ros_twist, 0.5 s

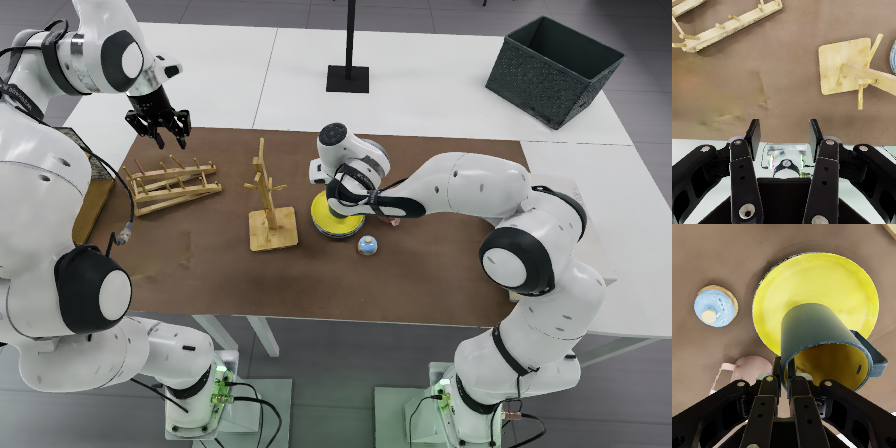R 496 -28 141, 18 -16 -97, 69 72 1, 8. L 451 424 402, 0 0 -100, 5 -100 0, 50. Camera -183 -1 1040, 55 1 -84, 4 -100 2

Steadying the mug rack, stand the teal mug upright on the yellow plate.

right_twist: {linear: {x: 0.002, y: 0.006, z: -0.038}, angular: {x: 0.00, y: 0.00, z: 0.00}}
right_gripper: {position: 0.000}
left_twist: {linear: {x: 0.000, y: 0.000, z: 0.000}, angular: {x: 0.00, y: 0.00, z: 0.00}}
left_gripper: {position: 0.050}
